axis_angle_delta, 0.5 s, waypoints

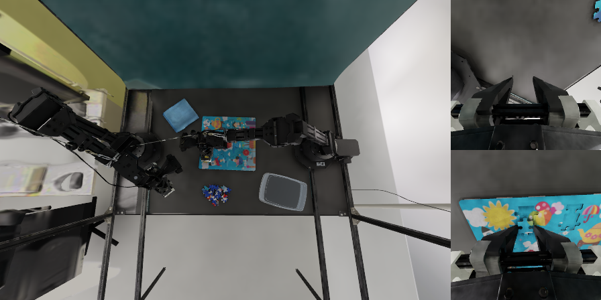R 8 93 20, 0 1 -100, 100 -4 0, 26. L -154 288 84, 0 1 -100, -79 -62 0, 35. Camera -156 -10 807, 20 2 -98, 0 -100 -2

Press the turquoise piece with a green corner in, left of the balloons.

right position: -0.3 -0.8 0.3; rotation: 0.17 -0.98 -0.10 0.2; gripper: 1.9
left position: 0.0 0.0 0.0; rotation: 0.46 0.66 0.60 0.1; gripper: 3.5
